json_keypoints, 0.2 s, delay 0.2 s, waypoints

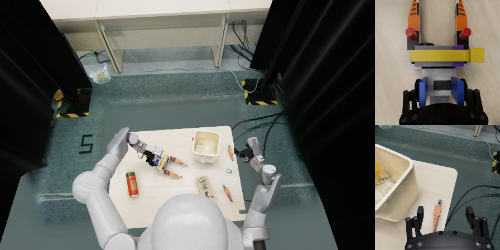R 467 -323 177, 79 25 -56, 28 -96 -3, 69. L 466 178 65, -21 -46 -86, -91 40 1, 63. Camera 48 -8 1299, 46 -1 -89, -6 -100 -2
{"right": {"points": [372.4, -352.4, 244.4, 454.1, -279.7, 177.8, 479.5, -365.4, 175.5]}, "left": {"points": [491.0, 232.9, 168.3, 427.6, 195.0, 65.0, 503.6, 161.3, 64.1]}}

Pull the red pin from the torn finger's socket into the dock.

{"right": {"points": [372.1, -352.3, 252.8, 453.8, -279.6, 186.2, 479.2, -365.3, 183.9]}, "left": {"points": [487.4, 231.7, 178.4, 431.0, 191.9, 74.1, 494.7, 163.0, 74.2]}}
